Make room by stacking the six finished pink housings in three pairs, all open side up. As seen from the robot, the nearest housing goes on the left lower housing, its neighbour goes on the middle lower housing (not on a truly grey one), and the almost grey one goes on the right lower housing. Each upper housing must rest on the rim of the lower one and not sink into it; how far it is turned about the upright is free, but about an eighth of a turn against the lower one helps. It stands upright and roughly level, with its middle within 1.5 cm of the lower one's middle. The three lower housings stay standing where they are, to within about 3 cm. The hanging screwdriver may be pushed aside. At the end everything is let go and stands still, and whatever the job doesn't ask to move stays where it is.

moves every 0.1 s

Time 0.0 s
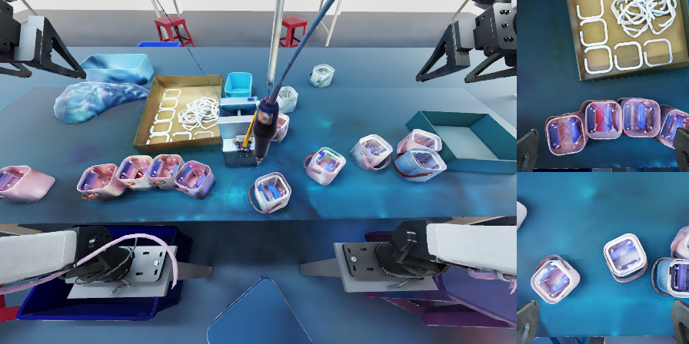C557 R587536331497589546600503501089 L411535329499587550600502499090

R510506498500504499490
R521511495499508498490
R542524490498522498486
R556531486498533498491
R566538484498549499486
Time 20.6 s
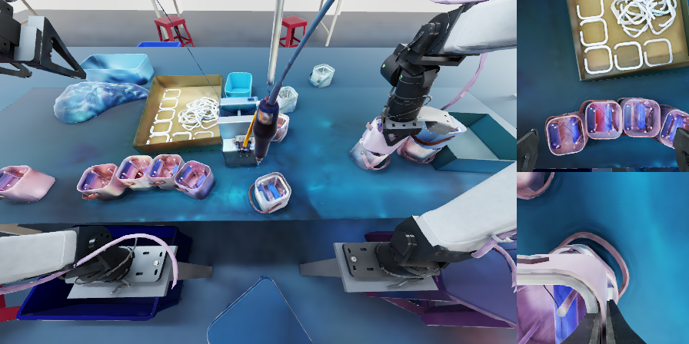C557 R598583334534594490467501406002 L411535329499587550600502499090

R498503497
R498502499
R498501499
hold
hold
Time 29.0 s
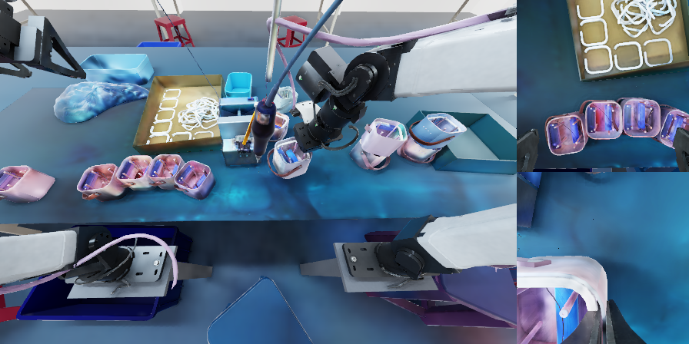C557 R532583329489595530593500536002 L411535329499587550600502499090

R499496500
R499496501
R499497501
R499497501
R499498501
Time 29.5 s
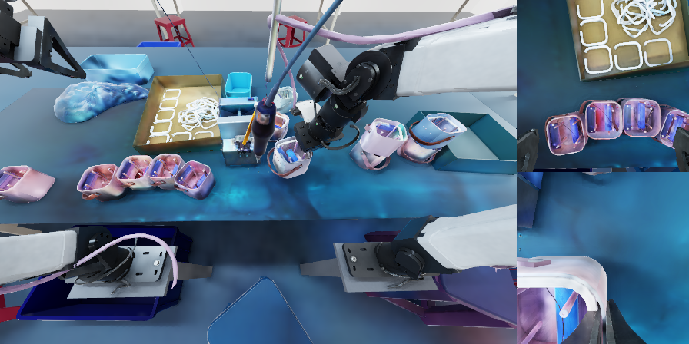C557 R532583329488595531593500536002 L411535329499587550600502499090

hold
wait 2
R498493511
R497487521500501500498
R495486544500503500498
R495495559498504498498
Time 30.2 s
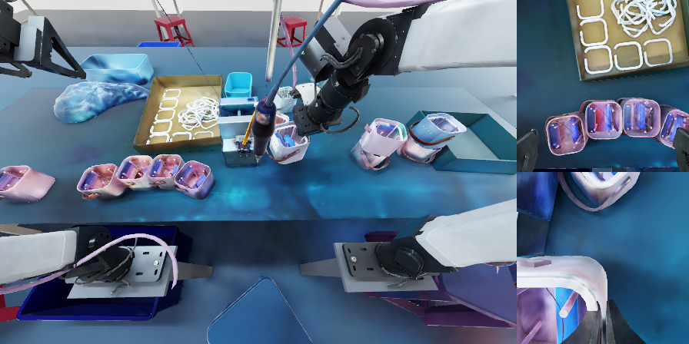C557 R530575339486593535594502533002 L411535329499587550600502499090

R495507571496505497498
R494512576495505497498
R494514575495505497498
R494515570495504497498
R497520550495502497498
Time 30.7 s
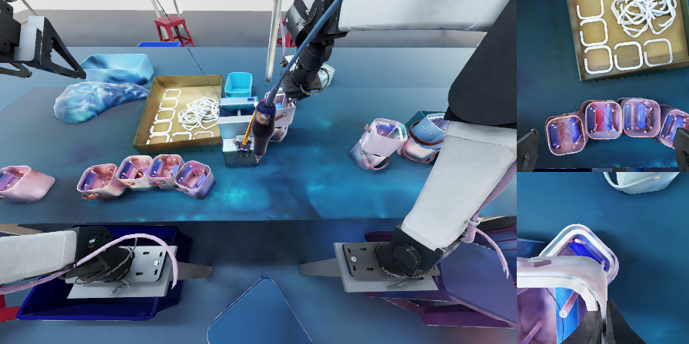C557 R526575374489592538597501525002 L411535329499587550600502499090

R500527533494501497498
R503531511493500497498
R502532503493500497498
R502527498494500498498
R502522498495499498498
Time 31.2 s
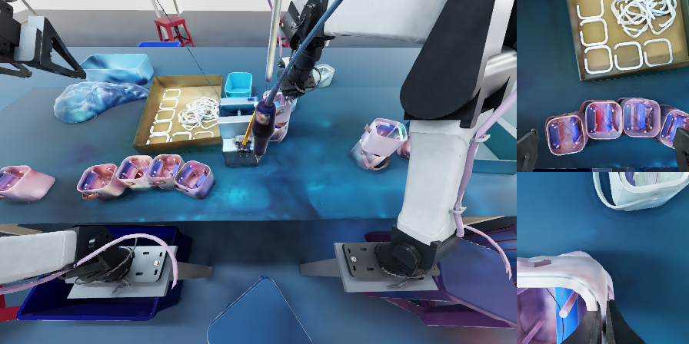C557 R526579380491593535597501523002 L411535329499587550600502499090

R502519498496499498498
R502518498496500498498
R502519498496500498498
R502519498496500498498
R502517498496500498498
R502513498497500499498
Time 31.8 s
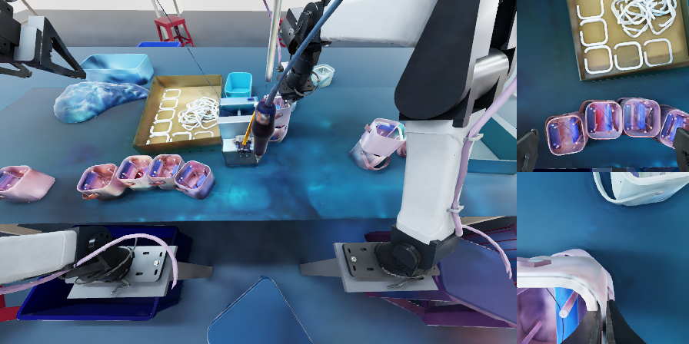C557 R526583380492594533597500524002 L411535329499587550600502499090

R501506499
R501502499
R501502499
R501501498
R501501498
R501501498
R500501499
R501501498
R500501498
hold
R501501499500500499533
R501501499500500499533
R500500499500500500523
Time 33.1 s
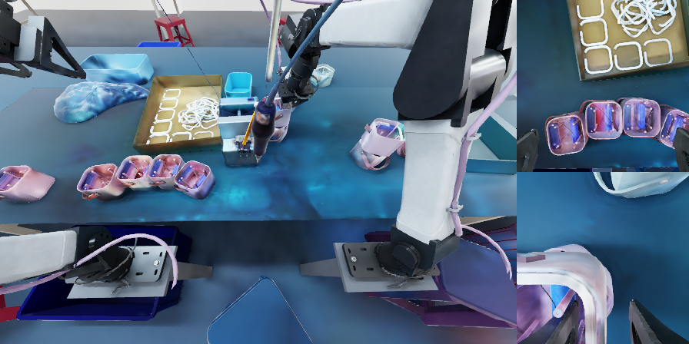C557 R527585379492595531597500524034 L411535329499587550600502499090

R498496502
R498495502
R499495502
R498486502
R498477502
R500463501
R504457497
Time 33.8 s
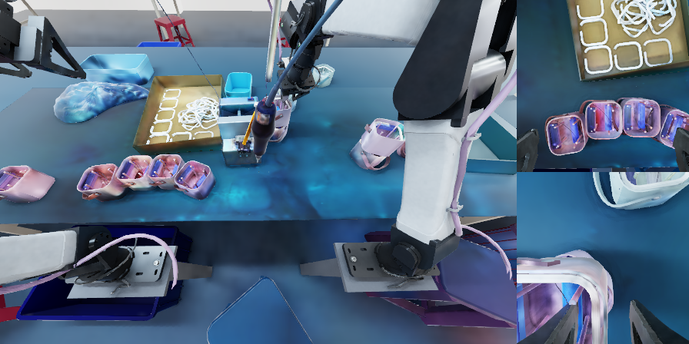C557 R526577381491594534597501524034 L411535329499587550600502499090

R515463484
R525471473497500498500
R529480470496500498500
R526481475
R515487486
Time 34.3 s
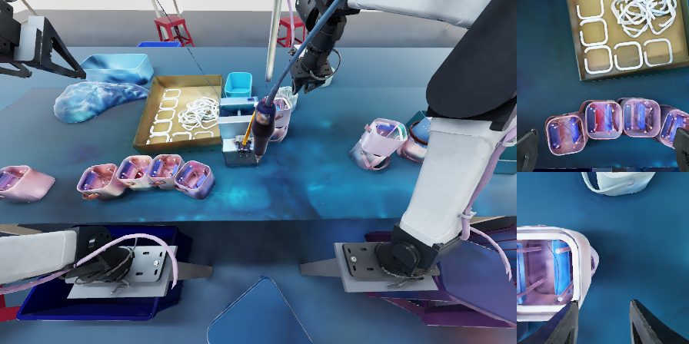C557 R533568374492594532597500523034 L411535329499587550600502499090

R507494491
R502497496
R501497497
R501496497
R501496497
R502496497
R501495498
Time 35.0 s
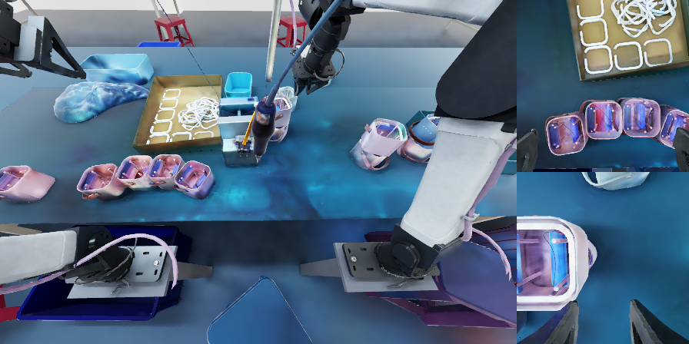C557 R534568373492595531597500524034 L411535329499587550600502499090

R501495499
R501497499
R501498500
hold
hold
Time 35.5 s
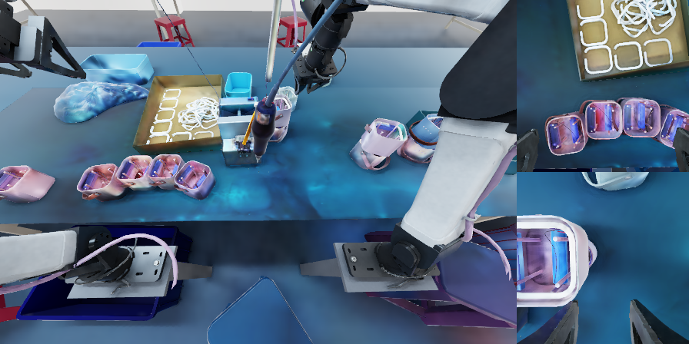C557 R534567372492595532597500524034 L411535329499587550600502499090

hold
hold
hold
hold
hold
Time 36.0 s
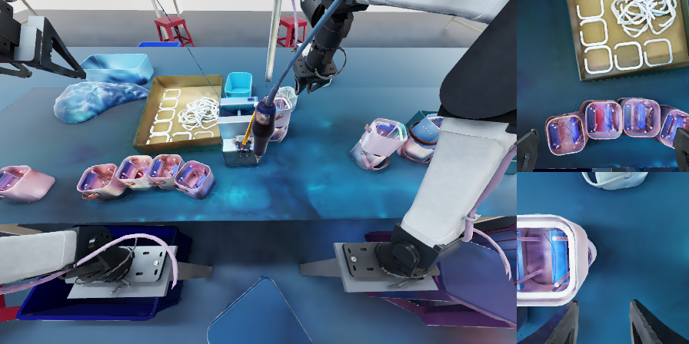C557 R534567372492595531597500524034 L411535329499587550600502499090

hold
hold
hold
hold
hold
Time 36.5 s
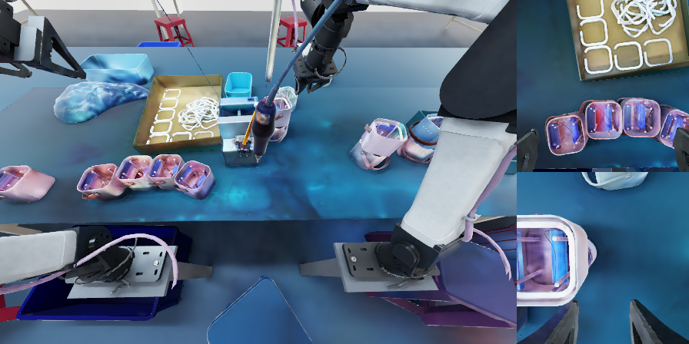C557 R534567372492595531597500524034 L411535329499587550600502499090

hold
hold
hold
hold
hold
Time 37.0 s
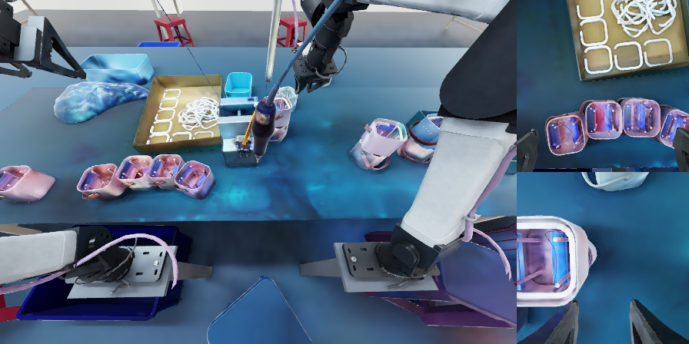C557 R534567372492594532597500524034 L411535329499587550600502499090

done
